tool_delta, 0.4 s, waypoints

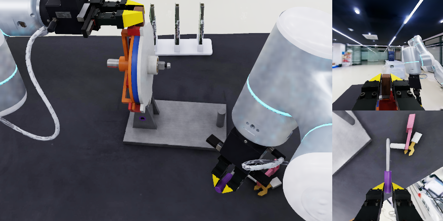R 94 604 327, -23 97 -4, 74 15 -66, 15. L -68 353 558, 99 -3 -11, -11 1 -99, 18. Camera 686, -2 75 66, 100 3 0

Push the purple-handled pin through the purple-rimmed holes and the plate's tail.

R486456514524491480485 L500500500500500500482
